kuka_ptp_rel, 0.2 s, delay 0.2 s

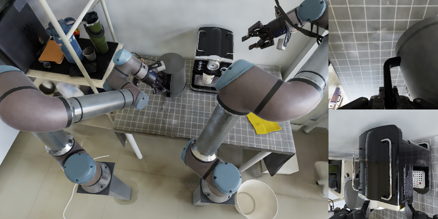R joints 51 -70 64 -58 -54 -220, 595 -410 367, 8 68 -73, -8 -72 -69, 60. L joints 52 -84 122 -157 -119 50, 438 -34 187, 3 -64 -77, 99 -6 9, 15. Camera -160 -89 1030, 49 6 -87, 7 -100 -3

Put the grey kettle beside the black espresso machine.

R: GRIP(60.1)
L: PTP_REL {A1 2.56, A2 4.14, A3 -4.66, A4 2.05, A5 -1.02, A6 2.80}
L: GRIP(0.0)
